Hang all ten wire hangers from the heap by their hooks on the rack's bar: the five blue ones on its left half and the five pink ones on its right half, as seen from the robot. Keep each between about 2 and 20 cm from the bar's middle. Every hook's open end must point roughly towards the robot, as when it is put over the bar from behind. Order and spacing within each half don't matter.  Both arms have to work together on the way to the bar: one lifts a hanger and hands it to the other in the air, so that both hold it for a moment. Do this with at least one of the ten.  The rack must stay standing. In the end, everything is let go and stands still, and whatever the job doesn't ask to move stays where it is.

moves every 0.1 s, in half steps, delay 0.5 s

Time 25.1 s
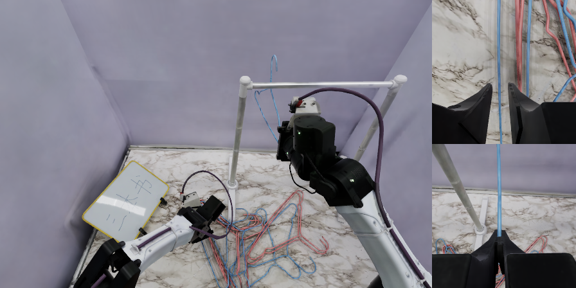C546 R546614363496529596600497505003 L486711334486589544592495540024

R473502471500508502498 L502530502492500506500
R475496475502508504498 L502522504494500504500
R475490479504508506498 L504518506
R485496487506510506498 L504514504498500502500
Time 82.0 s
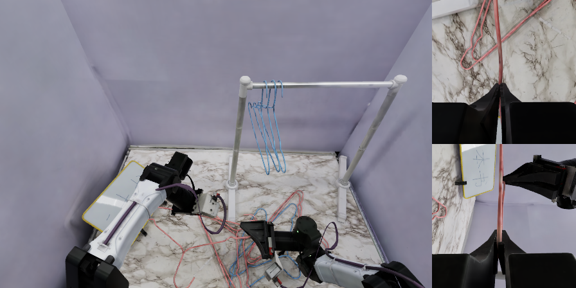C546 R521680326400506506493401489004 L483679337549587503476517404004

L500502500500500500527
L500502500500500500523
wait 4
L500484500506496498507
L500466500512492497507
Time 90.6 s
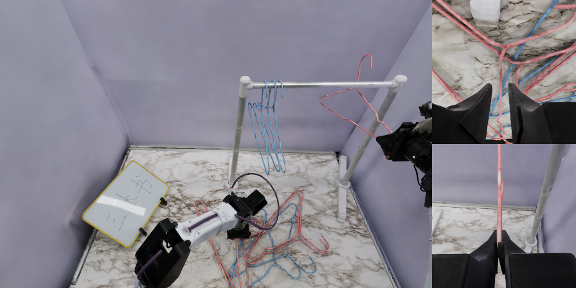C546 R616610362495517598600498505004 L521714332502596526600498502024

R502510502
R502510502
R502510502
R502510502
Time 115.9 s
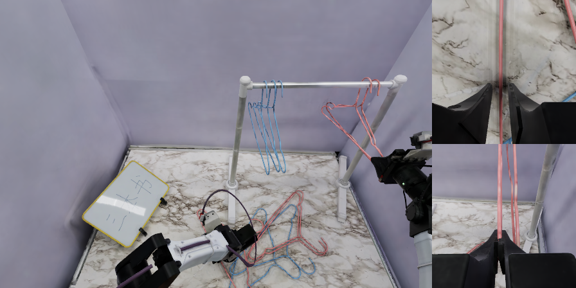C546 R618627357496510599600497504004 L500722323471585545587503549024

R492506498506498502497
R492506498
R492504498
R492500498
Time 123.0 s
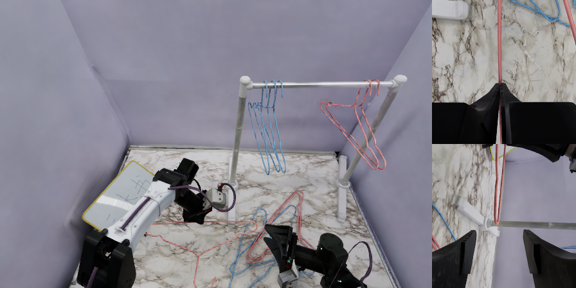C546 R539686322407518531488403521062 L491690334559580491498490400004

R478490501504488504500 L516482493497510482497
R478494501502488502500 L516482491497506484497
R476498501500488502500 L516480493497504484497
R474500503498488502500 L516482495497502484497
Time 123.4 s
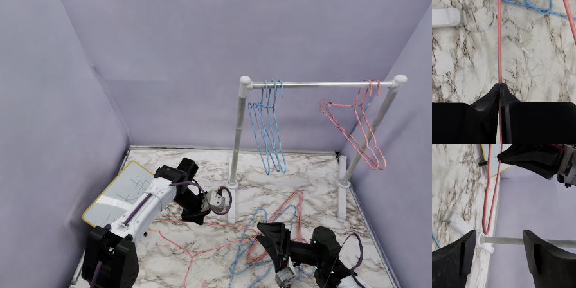C546 R533684322403514521489402517062 L491690333559579486487491401004

R476500501498488502500 L514482495497502484497
R482500503498490500500 L512486497499500488497
R488498503498494500500 L510488496500500492497
R492500500 L506492498
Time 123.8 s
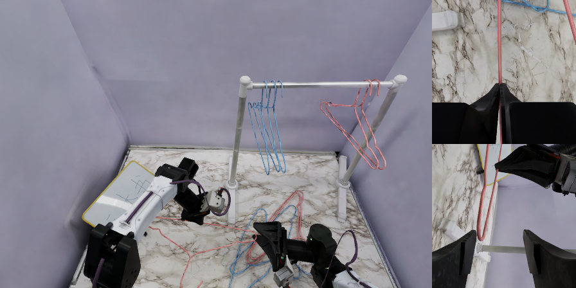C546 R531683322402513517490402514062 L491690333559579483484491402004

R494506500 L504494498
R494506500 L502496500
R494506500
R494506500
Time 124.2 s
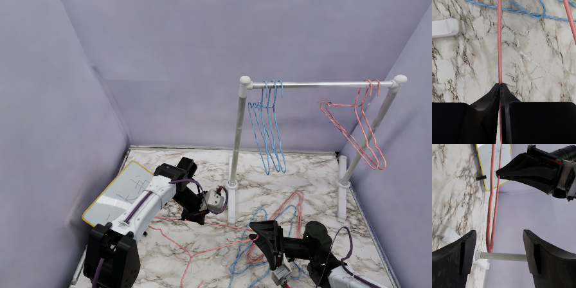C546 R528682322402512513490401513062 L493688333563575482483491402004

R496504500
R498504500
hold
hold
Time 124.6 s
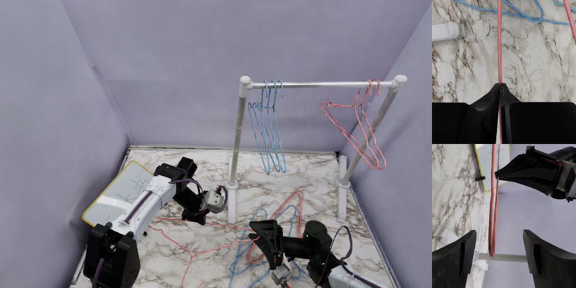C546 R528682322402512513490401513062 L493688332564575482483491402004

R500504500
hold
hold
hold
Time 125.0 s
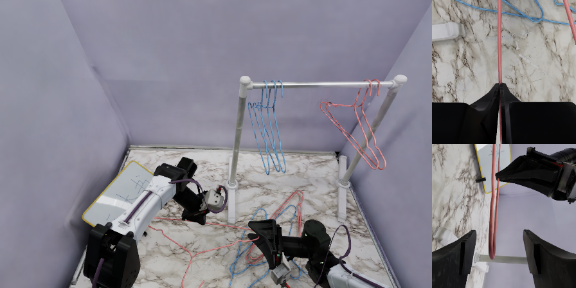C546 R527682322401512512490401513062 L493688332564575482483491402004

hold
hold
hold
hold
hold
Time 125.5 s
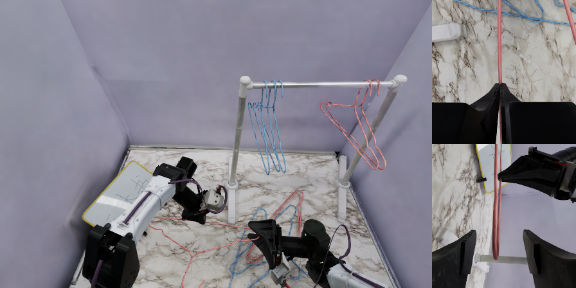C546 R527683322401512512490402514062 L493687333565574483483492402004

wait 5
R500500500500500500460
R500500500500500500460
R500500500500500500460
R500500500500500500476
R500500500500500500480
R500496500502500502493
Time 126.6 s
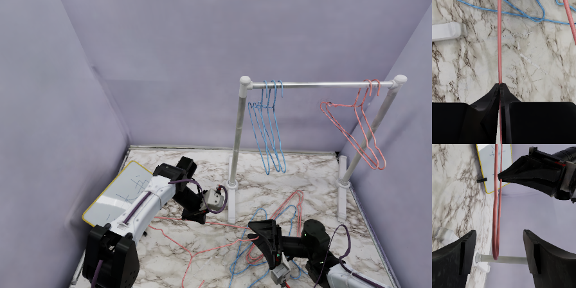C546 R527683322401512512489402514052 L493687333564575483483492402004

R500496500
R500496500
R500496500
R502496500
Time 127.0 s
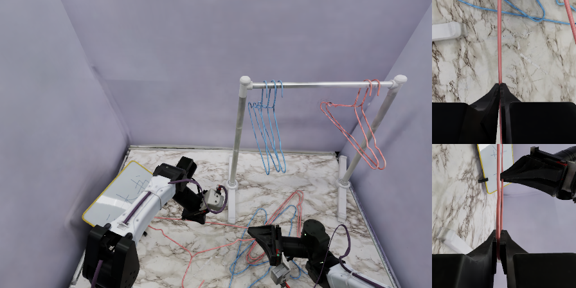C546 R527683322401513512489402515003 L493687333564575483483492402004

R502496500
R502496500 L500502498500502498527
R502496500 L500502498500502498527
L500502498500500498523
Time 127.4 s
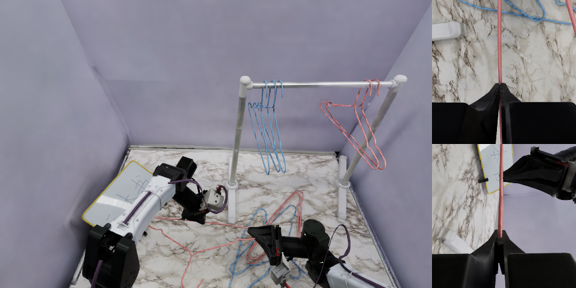C546 R527683322401513511489402515003 L493687333564575483483492402004

R502504498
R502506496
R500508496
R500508496
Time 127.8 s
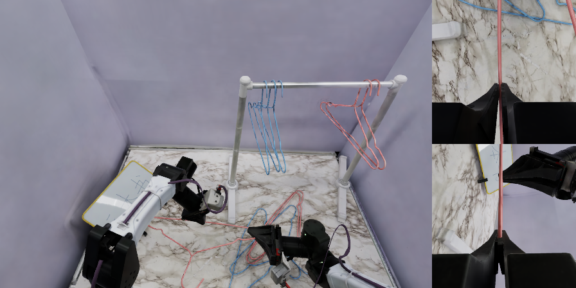C546 R527682323401511512490401514003 L493687333564575483483492402028

R502508496 L502480500504498498507
R502508498 L502466500510492498507
R520506495 L502452502514488497505
R538502492496502498498 L502444504516484497500
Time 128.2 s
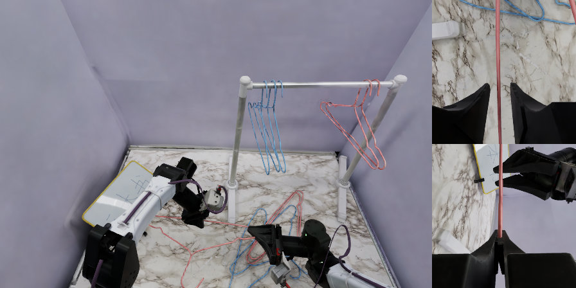C546 R527682323401511512491401513003 L493688332564575482483491402029

R561500487490504500498 L500450504514482499500
R577496486484508503498 L500458506512482501500
R577504480474510505498 L498468508512482503479
R575514476464512506498 L496474510510482506479
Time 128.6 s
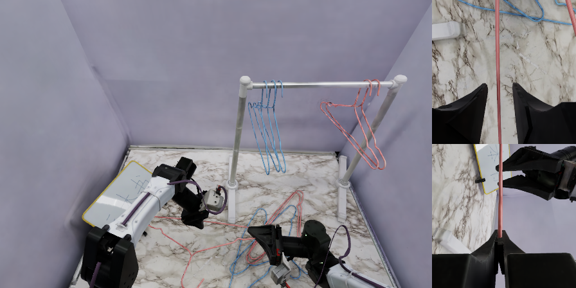C546 R527682322401511511490401514003 L493684332565575486485495401036

R567524473452514506498 L496480510510482506484
R563526475446516509498 L497484512508484506500
R557530475442516511498 L497486512508484504500
R553536475438518511498 L497486514508486504500
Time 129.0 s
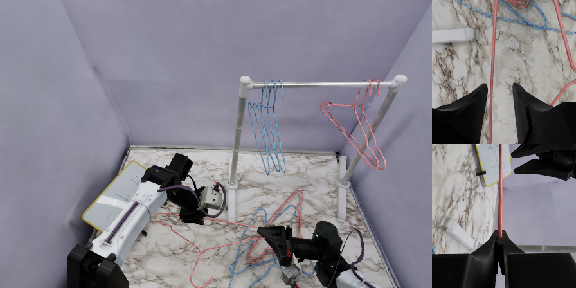C546 R538681322402510517493402518003 L493676332568573496491504401031

R553536477439520513498 L505484514510482504500
R553532477439522513498 L513482513514480503500
R559526481443524515498 L527486513514476501500
R563518485445526515498 L537490514514472501500
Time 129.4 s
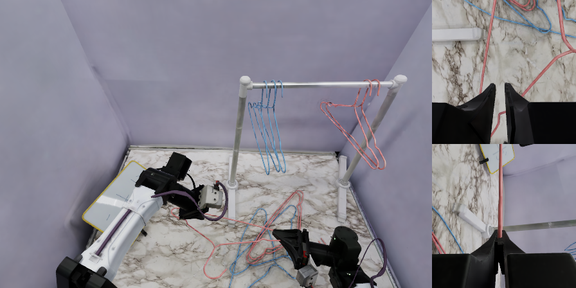C546 R549681319404510526499406534003 L493672332568573504496509400015

R572504491453530514498 L549500520514470501500
R574494491459530514498 L557508525512468501500
R578494490465532514498 L559514529510468500500
R578490490469532515498 L558516533510468498500
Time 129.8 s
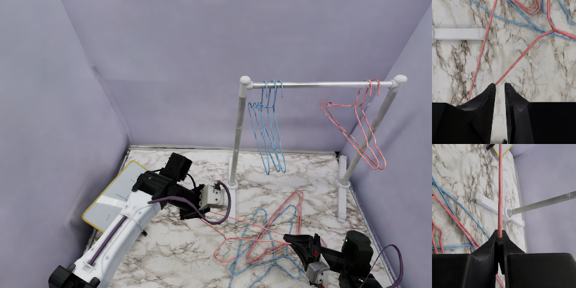C546 R559686317408513536510418556003 L495669331568573510501514401015

R549488486479522513498 L542510536510472498500
R548484490485522513498 L542512534508474498500
R552474496490526508498 L546514534508476498500
R552474502492524508498 L541516530506478500500
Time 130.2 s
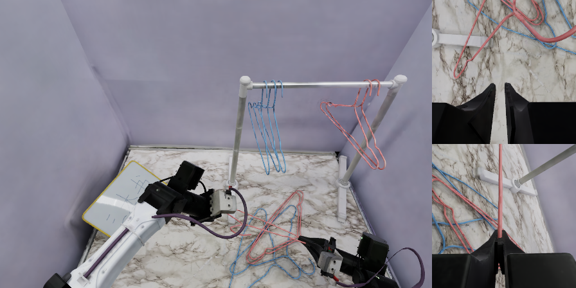C546 R572686318417519552526431567003 L503670329566573518507517402015

R564470509494528506498 L547526528502480502500
R569472511492530504498 L549532530502478502500
R561474511494528504498 L543528528502480500500
R569470515494532502498 L547528526502480500500
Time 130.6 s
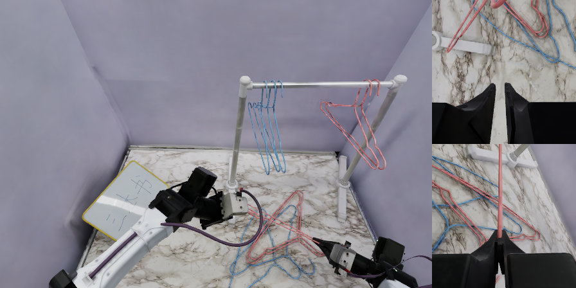C546 R582687317425522562540440569003 L509671330565571525515520403015

R575466520494536502498 L549530528502480500500
R569466519496532500498 L543528528502482500500
R573454527494538500498 L551532526500482500500
R578448532492542500498 L555530525500482498500
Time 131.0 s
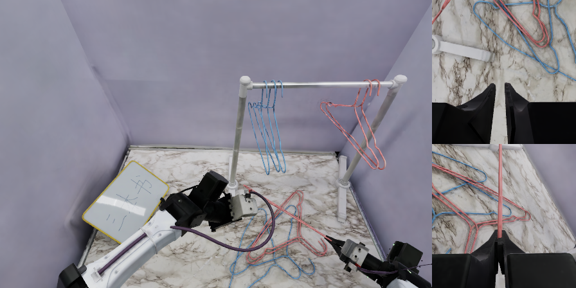C546 R593684319435523573551442563003 L516674329564572527518519404015

R580434542490550502498 L565530525500480498500
R580424548488554503498 L571532525500482498500
R563414557484554507498 L573526527502480496500
R547406560482554511498 L576518530504480494500
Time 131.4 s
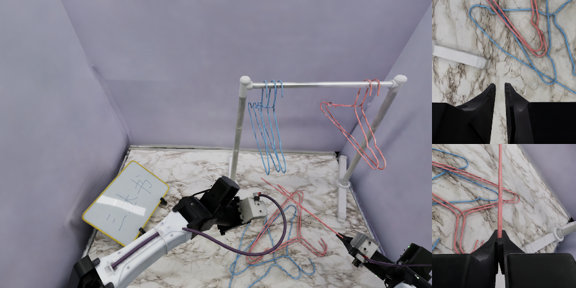C546 R601682321447525581561445557003 L521678329562574527522517404015

R525406561481550515498 L574510533504480492500
R513414559479550519498 L572508533504482492500
R510434548481544519498 L562504531504482492500
R500440542479542521498 L557506529504484492500
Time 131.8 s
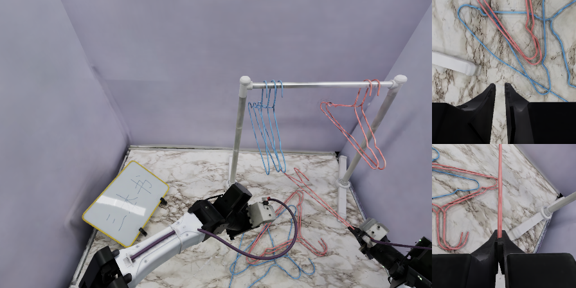C546 R609675326465530588573450547003 L528687327559577525524513404015

R496442538479540521498 L557508527504484492500
R490436539479538519498 L559508527504486494500
R484430541483534519498 L561512527504486494500
R486430541485536519498 L561512525504486494500
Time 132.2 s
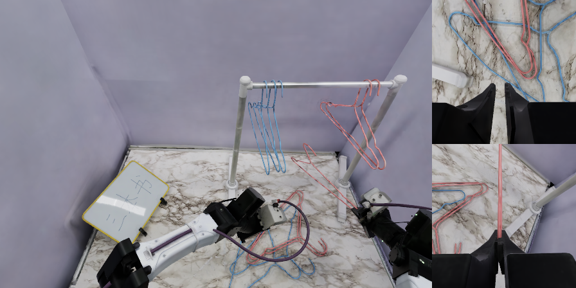C546 R607661336476536590582459539003 L536691327558578525528511405015

R488432541485536521498 L557514525504486494500
R488428545489534521498 L557514525504484494500
R490424547493534522498 L559516525504486494500
R492422546497532522498 L559516525504486494500
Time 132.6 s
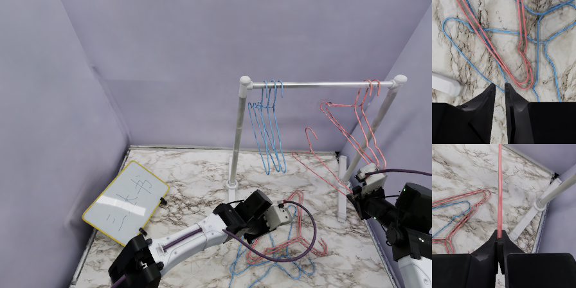C546 R603652343483544588590471532003 L541694327557578525530508405015

R498418546505530522498 L559518523504486496500
R504414548511526522498 L557520523504486496500
R508414546515524521498 L555520523504486496500
R512406543519520517498 L553528524502486496500
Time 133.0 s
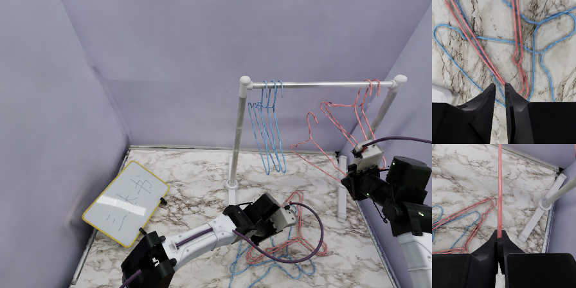C546 R598642351487548587596483524003 L546698327556580524532506405015

R512408537521516513498 L553528524502486496500
R511414531520514509498 L551528524502486498500
R515424517520510505498 L547528522502486498500
R518434509518510503498 L543524522504488498500
